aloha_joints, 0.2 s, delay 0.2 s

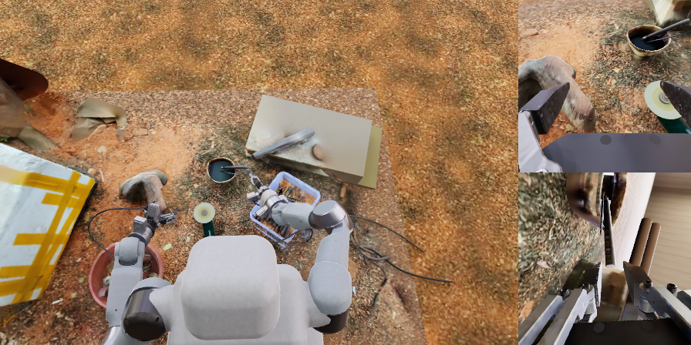R joints -13 73 -94 49 -3 -18 39, 604 -25 113, 81 49 -32, 15 36 92, 27. L joints 93 -63 -45 -106 -17 24 23, 420 330 229, 77 -22 -60, -28 -96 -1, 101. Camera -12 -34 1569, 39 -2 -92, -3 -100 1
[1.622, -1.094, -0.778, -1.854, -0.291, 0.425, 0.402, 1.00, -0.230, 1.276, -1.648, 0.859, -0.057, -0.320, 0.674, 0.27]

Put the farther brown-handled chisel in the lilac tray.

[1.622, -1.094, -0.778, -1.854, -0.291, 0.425, 0.402, 1.00, -0.249, 1.337, -1.642, 0.739, -0.047, -0.262, 0.662, 0.27]
